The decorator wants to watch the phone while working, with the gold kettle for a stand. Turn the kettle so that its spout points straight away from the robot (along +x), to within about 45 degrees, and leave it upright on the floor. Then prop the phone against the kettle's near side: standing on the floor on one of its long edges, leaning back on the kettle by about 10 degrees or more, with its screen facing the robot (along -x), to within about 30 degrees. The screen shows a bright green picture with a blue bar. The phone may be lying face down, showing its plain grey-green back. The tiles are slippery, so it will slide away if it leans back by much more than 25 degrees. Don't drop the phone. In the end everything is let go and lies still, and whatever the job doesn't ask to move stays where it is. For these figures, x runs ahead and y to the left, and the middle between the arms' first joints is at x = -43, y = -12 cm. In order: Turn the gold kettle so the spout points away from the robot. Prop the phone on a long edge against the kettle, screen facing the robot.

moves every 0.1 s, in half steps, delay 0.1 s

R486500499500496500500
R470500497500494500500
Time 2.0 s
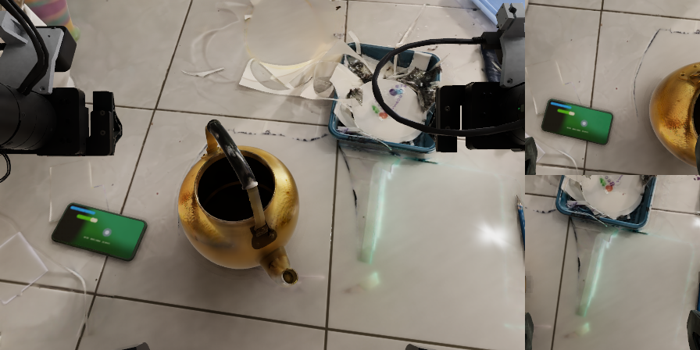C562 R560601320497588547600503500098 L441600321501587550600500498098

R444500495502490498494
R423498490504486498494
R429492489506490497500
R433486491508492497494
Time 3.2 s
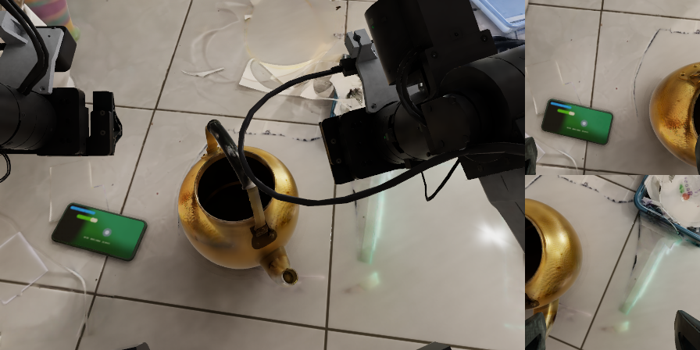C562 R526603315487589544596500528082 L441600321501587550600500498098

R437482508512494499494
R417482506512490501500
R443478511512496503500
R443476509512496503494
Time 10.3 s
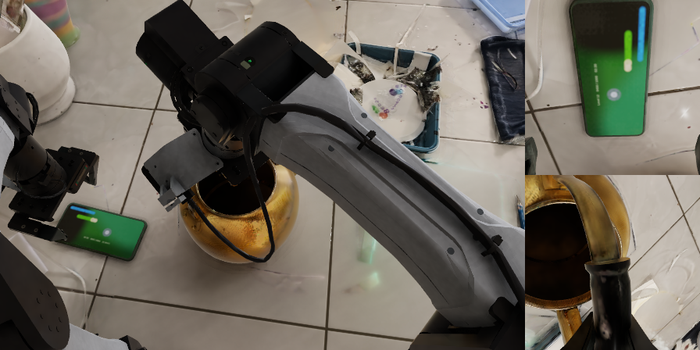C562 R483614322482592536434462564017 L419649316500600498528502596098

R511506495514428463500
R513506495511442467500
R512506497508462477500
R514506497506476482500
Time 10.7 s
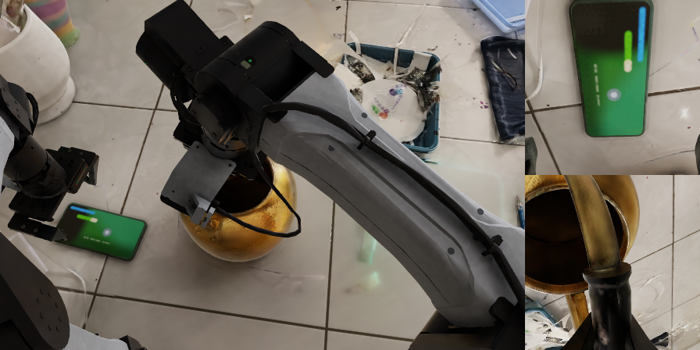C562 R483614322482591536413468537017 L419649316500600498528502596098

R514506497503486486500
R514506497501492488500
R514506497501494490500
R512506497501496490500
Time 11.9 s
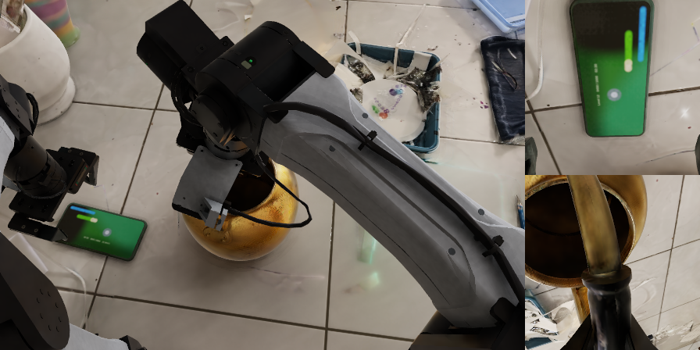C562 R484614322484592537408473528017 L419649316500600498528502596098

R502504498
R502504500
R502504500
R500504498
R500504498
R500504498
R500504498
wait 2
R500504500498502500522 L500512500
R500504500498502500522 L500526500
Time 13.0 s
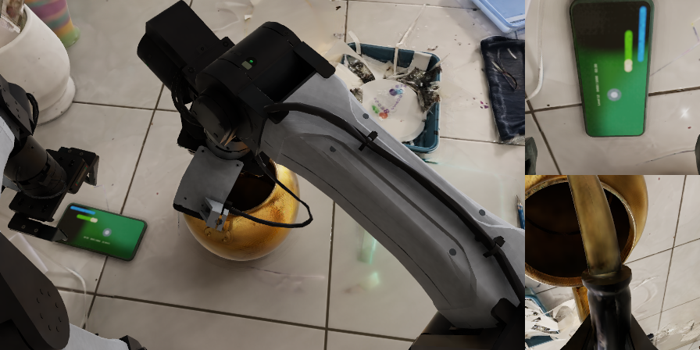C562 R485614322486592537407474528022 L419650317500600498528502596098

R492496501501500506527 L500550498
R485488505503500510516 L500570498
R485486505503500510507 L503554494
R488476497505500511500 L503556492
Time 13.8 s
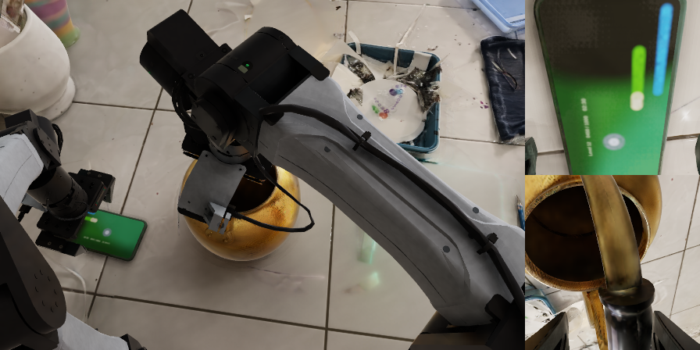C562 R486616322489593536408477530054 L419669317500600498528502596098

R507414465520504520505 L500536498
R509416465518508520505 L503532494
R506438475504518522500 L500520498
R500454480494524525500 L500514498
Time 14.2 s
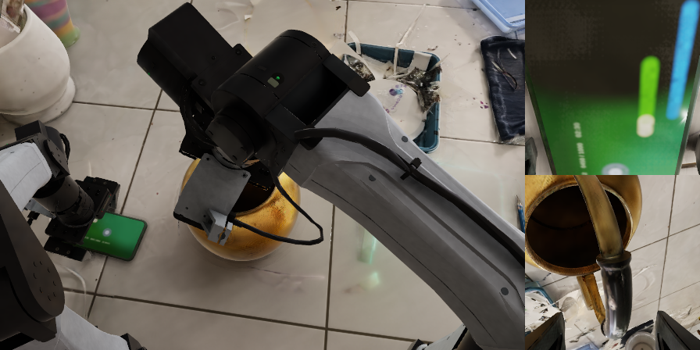C562 R487607317483589543411468531058 L419674317500600499527501596098

R491464487485528533500 L502512496
R487470489478530536500 L502512496
R483476488474532538500 L502512496
R481484490470532537500 L502512496
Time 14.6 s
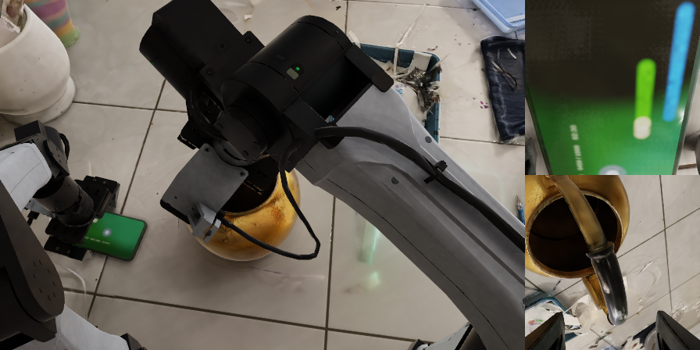C562 R487603316478589540420460545058 L419674317500600499527501596098

R479488490468532537496 L502512496498500500492
R479488490466532537500 L502512496498500500492
R477486488466532539500 L505512494498500498484
R477484488466530539500 L505512494496500498484
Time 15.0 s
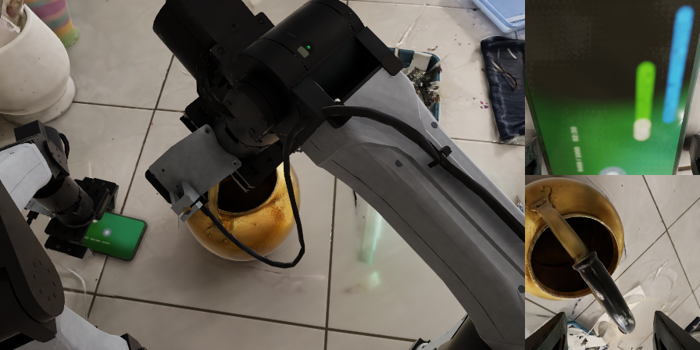C562 R486603315471590532437457564055 L419674317499600500527501596088

R475482488468530539500 L505512494496500498484
R475482490468530539500 L507512495496500498484
R473482489468532541500 L507504495496500498492
R475482490466532541500 L507498495496500498492
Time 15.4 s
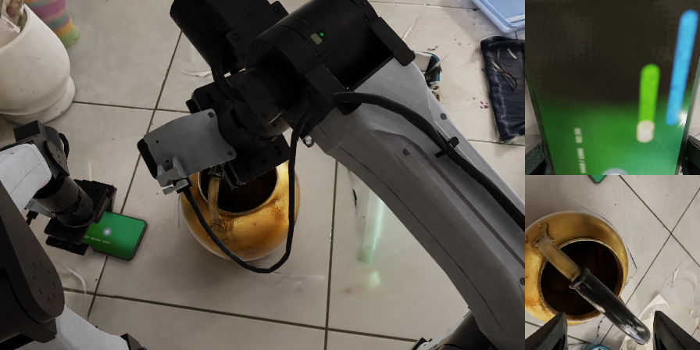C562 R484602315461589525456459580055 L418674317499600500527500596080

R479484486464532537495 L507480495496500498492
R481482484464530537495 L504462496
R483476488462530535500 L508440501502500496490
R487472491459530530500 L509418515514500497490
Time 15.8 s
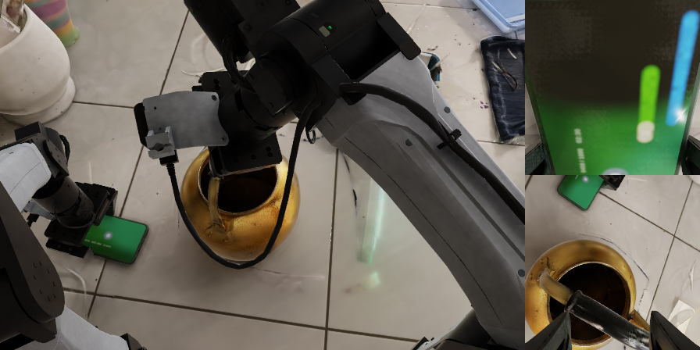C562 R481602315452586519478467592051 L420674314501600495527505596080

R489468493461528528500 L513396531529498495490
R484468496463526529500 L520378542541498492490
R484474494470520523500 L518390544541496494490
R484472494470520523500 L524392539541496490490
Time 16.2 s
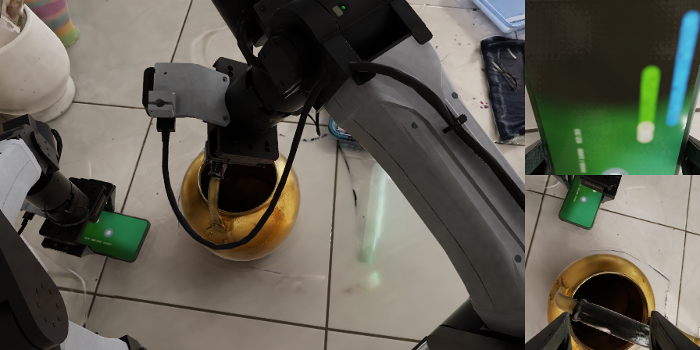C562 R481600316446583513495481598051 L423666313506600498527500596080

R484470496470520523500 L533390535542496486490
R486472497474518522500 L531392533540498486490
R486472497472518521495 L533384537544498484490
R488470497470520521495 L537380534546496482490
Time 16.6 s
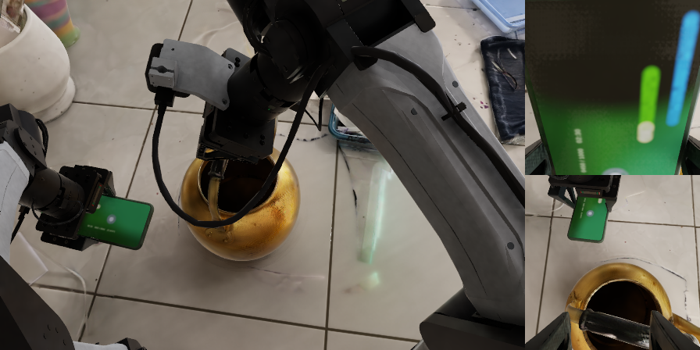C562 R480598316441580508509496600049 L428654316514598513524483596080

R488472499472518521500 L537386532544496484490
R488472499472518521500 L541380530546498484490
R486470497472520523500 L543378530546498482490
R486470499474518522500 L542384526542498482490
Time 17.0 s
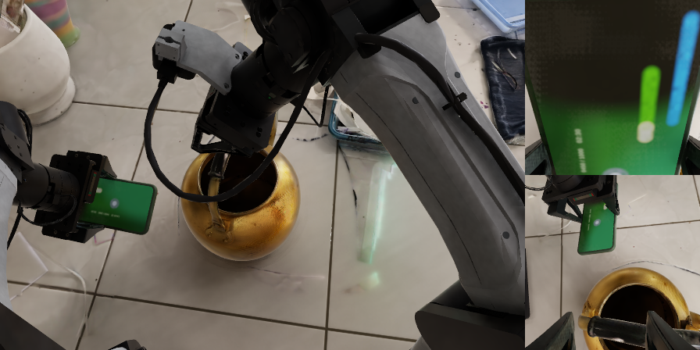C562 R480597317436577505520510597046 L434643318522593528519468593080

R486468499472518521500 L544378524544498482490
R486468503472518523500 L548374523544498480490
R488470503474518522500 L546378521544500482490
R488468501474518522500 L550374519544500480490
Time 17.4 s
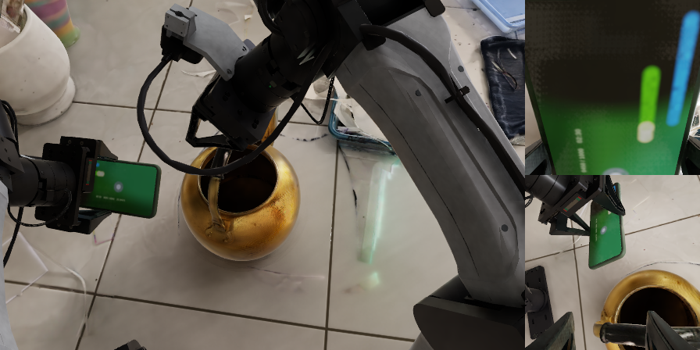C562 R479595318432573502530525592046 L439633320529586542513453587080

R486468501474518524500 L555372517544502480490
R486470503476518522500 L551376517544502480490
R488472499474516520500 L551378515544502482490
R492478495476514518500 L549388511540504484490
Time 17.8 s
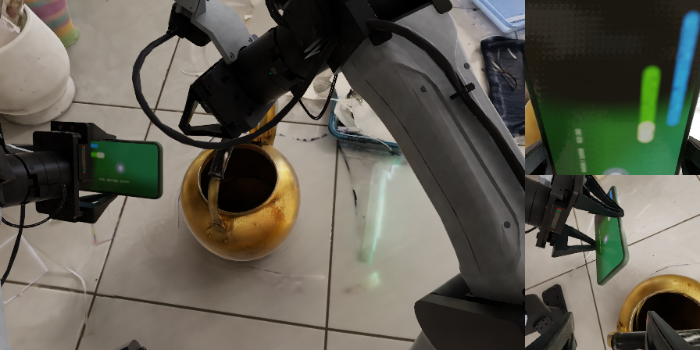C562 R478592319427568502538538585046 L443622322534576555505440580080

R492478497480512516500 L548396507535506487490
R494482495483510514500 L542404504531506489490
R495480491485506515500 L538410504529506491490
R497480492489504513500 L534416503527506493490
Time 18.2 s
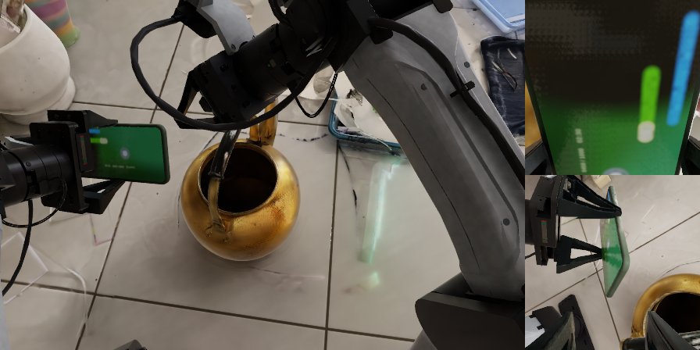C562 R477592320424565502542548577046 L446616324538569562499433575080

R497478492491502511495 L532418501527506495490
R497478492493502511495 L532418499526508497490
R497478492495502512500 L532418497528508497490
R497478494495504512500 L532418497528508497490
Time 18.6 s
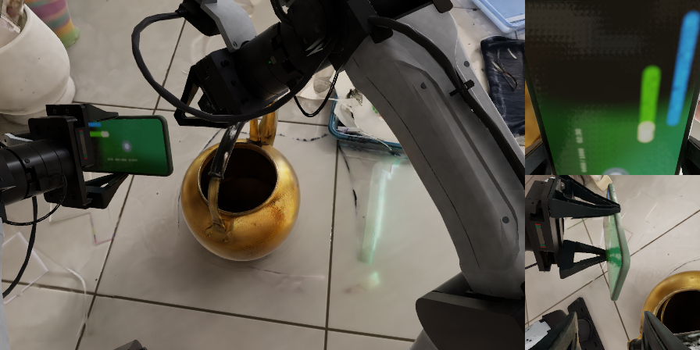C562 R477591320422563501544553573042 L448613325539565564496431572080

R499480490495502512500 L532422497526508499490
R501478488497500510500 L531430495522508498490
R501474486499498510500 L525436494520508500490
R501472486503496510500 L523438494520508500490
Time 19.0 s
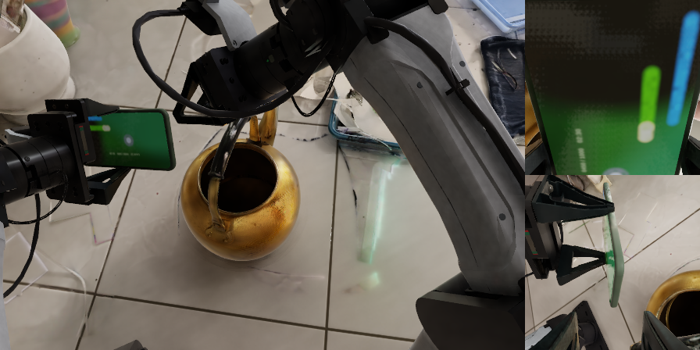C562 R476592321422562501545556570042 L449610325540563567495429570080

R501472486503496508500 L523436494522508502490
R501476488503498508500 L523438494522508502490
R501480492503498506500 L519446494518508502490
R501488494 L513466495510506501490
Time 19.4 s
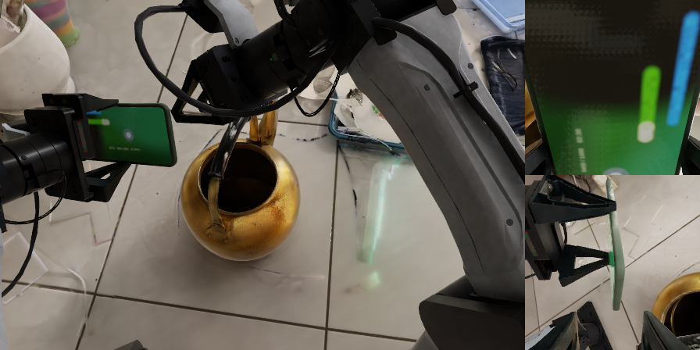C562 R476589320420560501543557570042 L451605325541559570496425566080

L506490499
L502502498
R500504502 L500504498
R500504502
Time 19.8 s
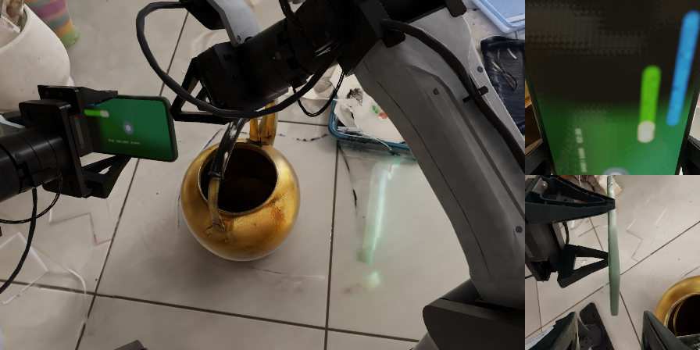C562 R476588319419558501542557571042 L452602325542556571497423563080

R500504502
R500504502
R500504502
R500504502
R500504502
R500504502
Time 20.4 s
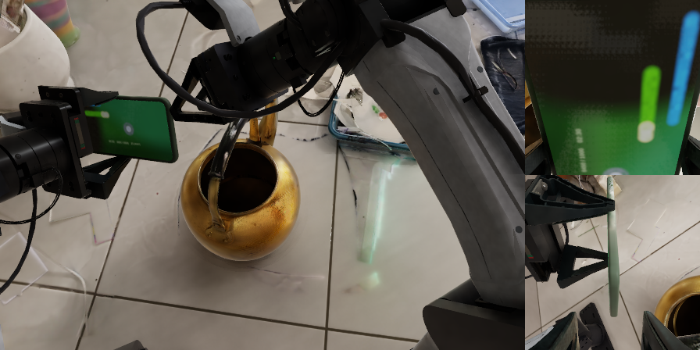C562 R476588319419558501542557571042 L452602324543557571498423563080

R500504502
R492510503
R483516504
R474524503500498500500
R468528501
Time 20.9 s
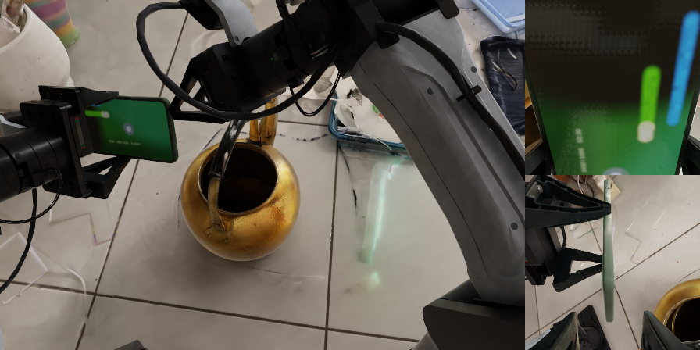C562 R475590321418558501541557571042 L452602325543557570498423564080

R466526495498498500500
R471524493496498500487
R475520494498500498487
R476514494498500498494
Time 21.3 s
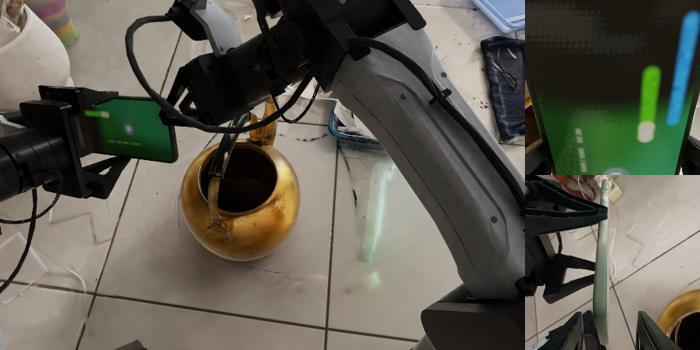C562 R471594321418557500540558571032 L452602325543557570498423564080

R478514494
R480512496
R480516496
R480516496
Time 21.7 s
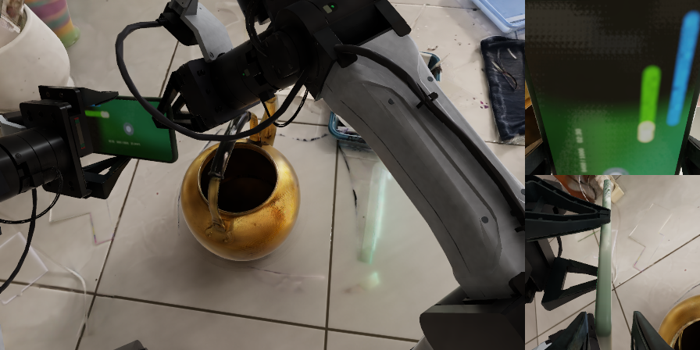C562 R468595321417556500539558571029 L452602325542557570498423564080

R482518496
R486514497
R490510497
R492508499500500496471
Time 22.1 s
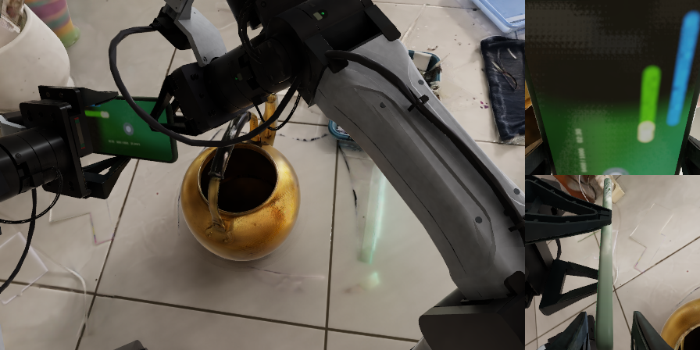C562 R467596321417556500540558571029 L452602325542557570498423564080

R492508499500500496471
R494508499500500498492
R494508501500502498494
R496508502500502498494
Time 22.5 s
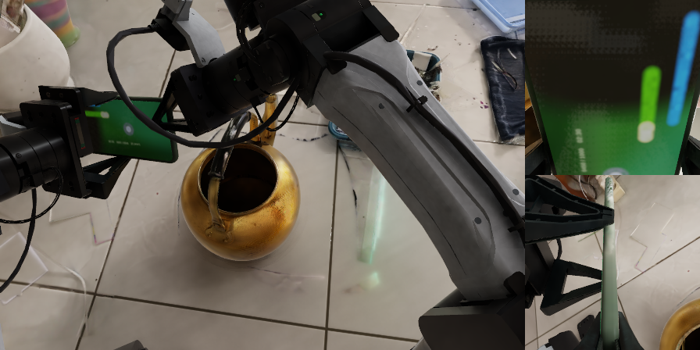C562 R466596320417556500539558571007 L452602325542557570498423564080

R496506500500500498494
R496504500
R498504500
R498504500
R498504500
R498504500
R498504500
R498504500
R498504500
R498504500
R498504500
R498504500
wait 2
L502498500502500498519
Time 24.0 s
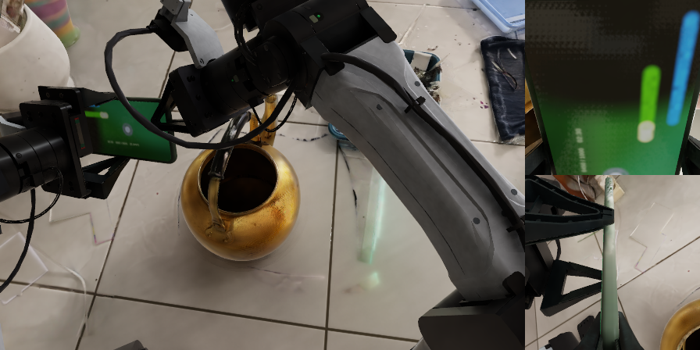C562 R466596320418557500540558571007 L451603325541558570498423564080

L502498500502500498519
L502500500500500498513
R508488499 L496506500
R508480497 L492510501498496504500
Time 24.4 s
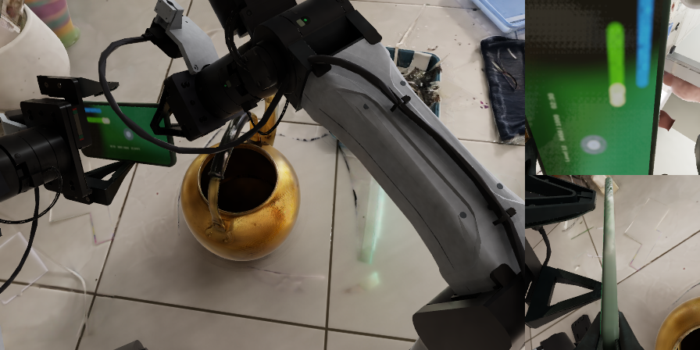C562 R465600321420560500542557571007 L453601324545555571498422562098

R507474495501500506494 L488514503495494506500
R507474495501500506494 L488514503496494504500
R506474497501500506494 L488514503496494504500
R505474494501500506494 L486508497496494504500
